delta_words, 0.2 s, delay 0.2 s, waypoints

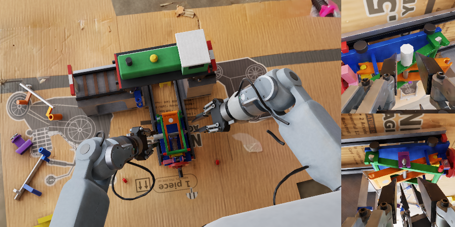R 71 1093 269, -61 79 -10, 17 0 -99, 28. L -41 1139 247, 43 83 35, -17 -30 94, 24. Camera 1206, 0 96 27, 100 0 0

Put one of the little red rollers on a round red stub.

R right 0 tipaway 0 open 1 L left 18 up 32 near 13 tipaway 0 close 1
